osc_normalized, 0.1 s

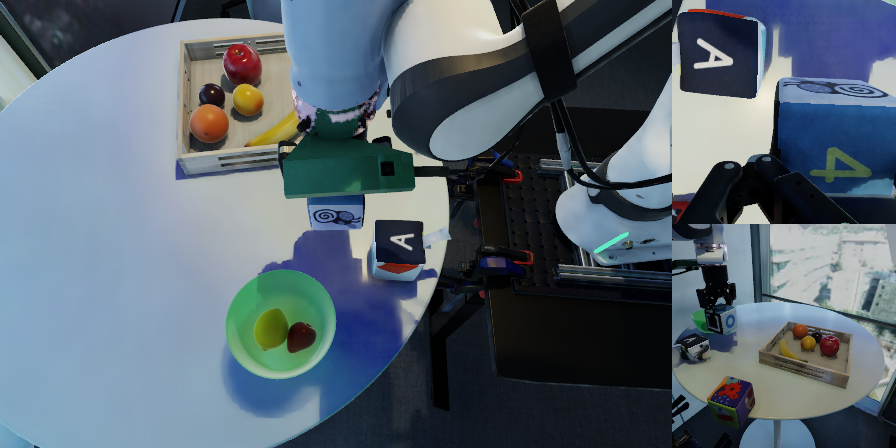R 484 83 149, -1 -1 -100, 99 12 -1, 72. Camera 465 406 676, 2 -45 -89, -100 -7 1

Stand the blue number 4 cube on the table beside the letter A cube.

[0.017, 0.050, -0.066, 0.002, 0.003, -0.035, -0.14]
